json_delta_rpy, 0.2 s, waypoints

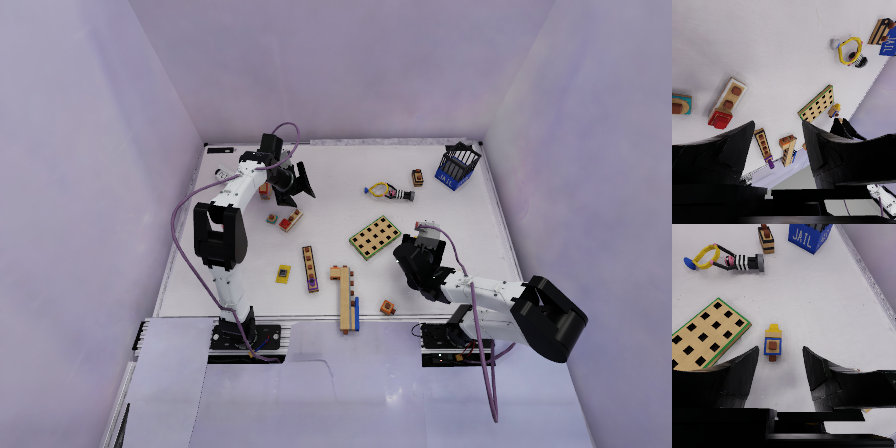R 258 -225 66, 88 -27 -39, -27 -96 7, 69. L 413 149 125, 28 -45 -85, 13 -86 49, 72. Camera -178 27 953, 51 1 -86, 0 -100 -2

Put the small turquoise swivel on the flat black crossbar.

{"right": {"position": {"x": 7.6, "y": 11.4, "z": 17.4}, "rotation": {"roll": 2.4, "pitch": -2.5, "yaw": 0.9}, "grip": 0.85}, "left": {"position": {"x": 0.3, "y": 35.9, "z": -17.0}, "rotation": {"roll": 6.4, "pitch": 9.6, "yaw": 14.6}, "grip": 0.87}}
